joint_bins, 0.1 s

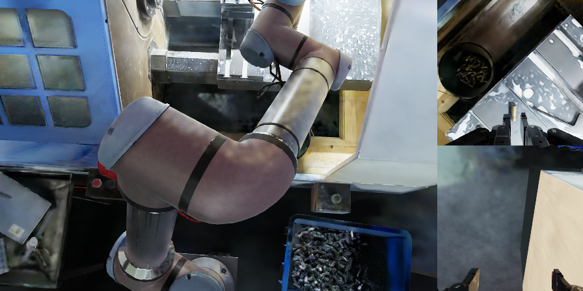R joints 46 -126 110 -95 -70 -41, 376 -438 735, 48 0 -88, -2 100 -1, 87. L joints 65 -60 93 -123 -90 21, 633 231 371, 0 0 -100, 71 70 0, 15. Camera 146 307 1351, 22 6 -97, 7 -100 -5

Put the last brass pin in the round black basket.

128 128 128 128 128 128 254 128 129 129 126 128 128 43
